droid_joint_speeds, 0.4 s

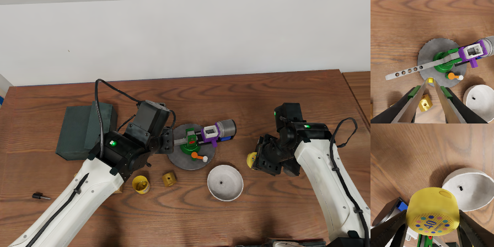R joints -5 83 66 -66 -12 109, 271 -241 160, 13 19 -97, -91 41 -4, 53. L joints -34 86 80 -50 -7 -26, 332 50 249, 54 -21 -82, -15 -98 15, 31. Camera 55 -3 819, 48 -3 -88, -6 -100 -1

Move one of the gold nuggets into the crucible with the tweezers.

[0.00, 0.00, 0.00, 0.00, 0.00, 0.00, 0.52, -0.18, 0.50, 0.61, -0.13, -0.16, -0.38, 0.74]
